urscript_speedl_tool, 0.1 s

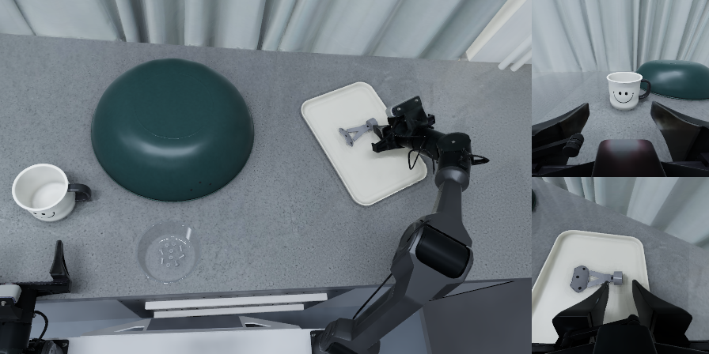R 418 790 509, -27 70 67, 86 -13 49, 37. L -304 778 176, -8 11 99, 100 2 7, 100. Camera 847, 15 90 40, 99 -16 0

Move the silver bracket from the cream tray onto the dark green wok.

speedl(in_tool([0.010, -0.003, 0.029, 0.03, 0.01, 0.03]), a=5) # right
rq_move(163) # right
speedl(in_tool([0.000, 0.000, 0.000, 0.00, 0.00, 0.00]), a=5) # left
rq_move(0) # left
